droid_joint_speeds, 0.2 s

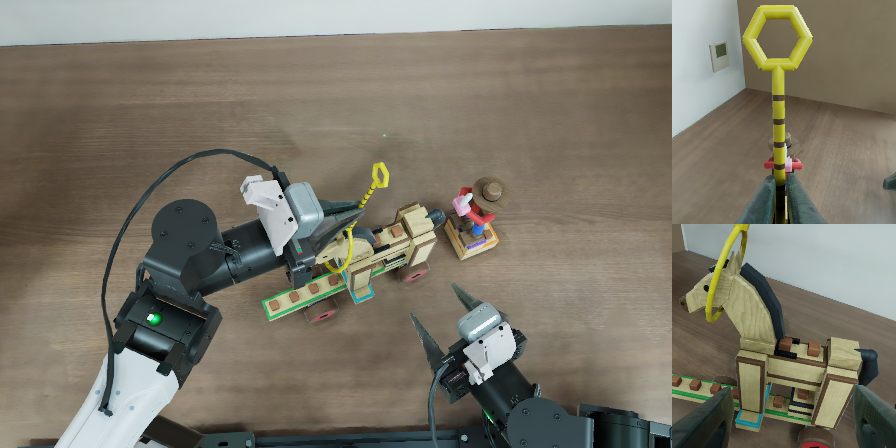R joints 76 16 25 -26 46 7, 161 -97 242, 85 48 -22, 51 -86 9, 55. L joints -25 59 43 10 44 2, 255 6 328, 37 -93 -7, -93 -37 3, 4. Camera 29 31 896, 35 -1 -94, -3 -100 0

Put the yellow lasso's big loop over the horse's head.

[0.04, -0.01, -0.01, -0.01, 0.04, 0.02, 0.40, -0.12, 0.15, 0.34, -0.61, -0.16, 0.25, 1.00]
